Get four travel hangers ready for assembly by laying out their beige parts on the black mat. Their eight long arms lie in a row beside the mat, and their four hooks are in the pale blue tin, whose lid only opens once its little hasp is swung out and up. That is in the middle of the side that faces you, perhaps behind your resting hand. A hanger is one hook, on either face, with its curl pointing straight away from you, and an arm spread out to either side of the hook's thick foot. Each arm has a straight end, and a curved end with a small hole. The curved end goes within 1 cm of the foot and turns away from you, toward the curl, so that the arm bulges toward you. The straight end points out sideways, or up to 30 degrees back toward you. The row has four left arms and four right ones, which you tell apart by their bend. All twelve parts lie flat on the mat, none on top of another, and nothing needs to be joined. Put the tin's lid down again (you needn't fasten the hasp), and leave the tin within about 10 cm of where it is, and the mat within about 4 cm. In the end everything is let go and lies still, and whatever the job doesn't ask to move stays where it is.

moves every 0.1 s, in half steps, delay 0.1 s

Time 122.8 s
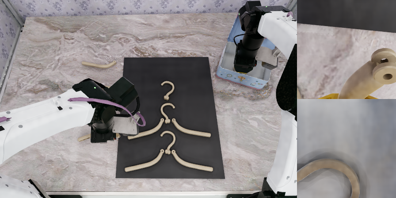C564 R580667365514599506474510404020 L463663306486599507508508401012

L565470538492464491490
L569472538493462488490
L576474541492460484490
L576476541491458482490
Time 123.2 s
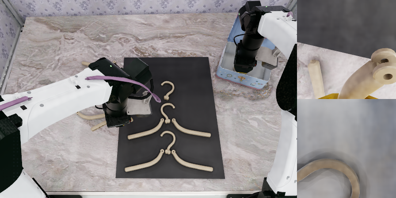C564 R580667365514599506474510404020 L473658316488599505525508403012

L573480540490458483490
L575482539490456483490
L574484542487452482490
L566486535488456484490
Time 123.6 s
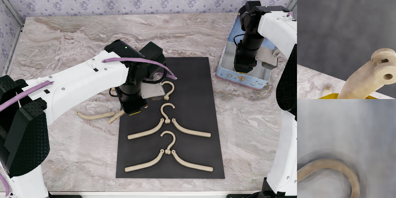C564 R580667365514599506474510404020 L483656323494600502539504408012

R498500501500502500500 L567488537487454482490
R497500499 L569490538484452481490
R496500498 L558494530485458483490
R494500494500504500500 L561498531484454481490
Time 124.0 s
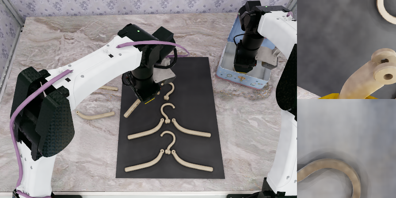C564 R580667365514599506474510404020 L493655331501600499556498417012

R494500494500506500500 L560500529481450484490
R494500494500506500500 L552500525485460486490
R496500493 L551504523484458484490
R496500493 L543506514480458486490
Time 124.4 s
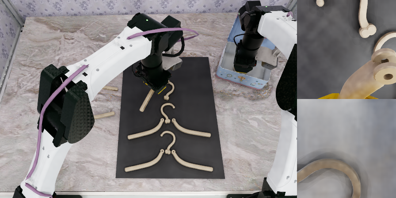C564 R580667365514599506473510404020 L501655337508600495571491430012

R496500493 L543504516485462486490
R496500493 L537506511486468488490
R496502493 L528506504484472489490
R496500493 L525502503481434492490
